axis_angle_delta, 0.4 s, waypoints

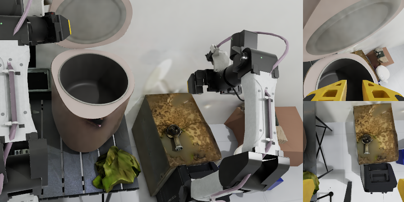R 272 -282 299, 45 -2 -89, -2 -100 1, 94. L 388 143 392, 62 -67 -41, -43 -73 53, 16. Camera -238 190 895, 57 -35 -74, -22 -94 27

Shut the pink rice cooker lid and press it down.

right position: 0.0 0.0 0.0; rotation: -0.27 -0.80 0.54 0.1; gripper: 9.4
left position: 4.3 2.7 4.5; rotation: -0.96 -0.26 0.09 13.3; gripper: 0.7
